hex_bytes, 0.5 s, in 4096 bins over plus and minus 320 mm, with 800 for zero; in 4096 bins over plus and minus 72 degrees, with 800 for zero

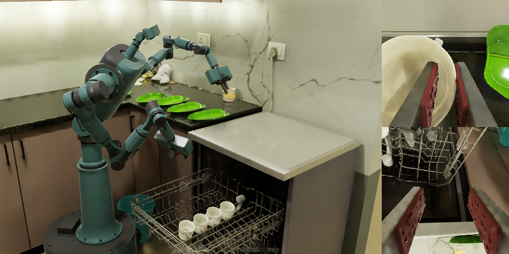R -42 696 1548, 28 78 56, -85 -7 53, 34. L 207 555 2120, 42 77 -49, -77 1 -64, 11. Camera 671, 0 34 94, 100 0 0

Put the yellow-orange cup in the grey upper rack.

55899079F7B07BD6E89A287FB548CE6DD7C9971FFF
